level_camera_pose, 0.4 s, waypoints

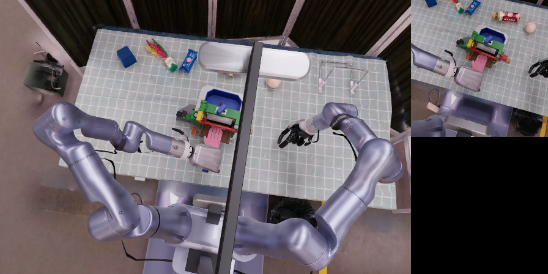R 284 1051 284, -88 34 -33, 12 83 54, 39, tips -30 92 116, -48 123 138, -41 79 80, -55 82 68, -71 77 58. L 2 1005 184, -9 97 -24, 97 2 -26, 21, tips 9 101 118, 30 115 147, 33 77 94, 46 80 80, 63 78 73. Camera 1177, 0 96 28, 100 0 0
R571763321412534467512583554039t500500500i500500500m500500500r500500500l500500500 L500751296491597476597502474021t500500500i500500500m500500500r500500500l500500500

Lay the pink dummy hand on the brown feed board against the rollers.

R571763321412534467512583554046t500500499i500499500 L501752299491597476596502473000i500499500
